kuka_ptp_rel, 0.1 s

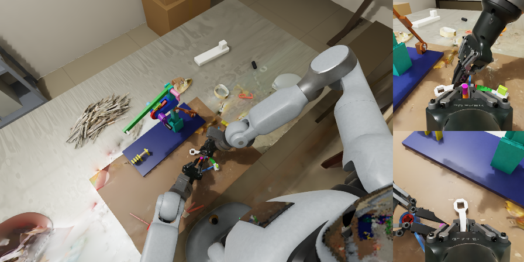R joints 13 50 -98 107 96 -16 27, 414 -73 23, 34 33 -88, 68 -74 -1, 14. L joints 71 -56 9 -105 -15 21 18, 376 -54 48, 43 -75 -51, -87 -50 0, 12. Camera 138 129 960, 36 -24 -90, -55 -83 0

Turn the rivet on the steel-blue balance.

R: GRIP(0.0)
L: PTP_REL {A1 -0.02, A2 0.09, A3 -0.12, A4 -0.41, A5 -0.11, A6 0.42, A7 0.00}
L: GRIP(0.0)
